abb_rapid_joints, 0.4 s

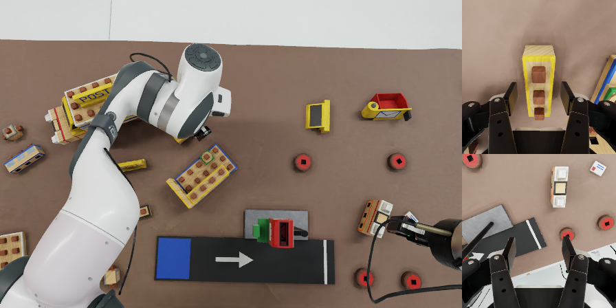R joints 13 -31 -4 -133 -2 102 35, 386 -344 290, 1 0 -100, -41 -91 0, 57. L joints -29 54 -2 -55 8 96 20, 657 117 29, -16 20 -97, -76 -65 -1, 58. Camera 450 10 878, 15 -2 -99, 0 -100 2
T_ROB_R: MoveAbsJ [13.2,-31.3,-4.1,-132.8,-1.9,102.1,35.4], vmax, fine, tool0;
T_ROB_R: g_MoveTo 57.5;
T_ROB_L: MoveAbsJ [-28.6,53.7,-2.3,-54.9,7.9,95.7,20.4], vmax, fine, tool0;
T_ROB_L: g_MoveTo 57.9;

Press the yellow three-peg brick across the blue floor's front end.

T_ROB_R: g_MoveTo 58.0;
T_ROB_L: MoveAbsJ [-28.4,53.7,-2.7,-54.9,7.9,95.7,20.4], vmax, fine, tool0;
T_ROB_L: g_MoveTo 17.9;
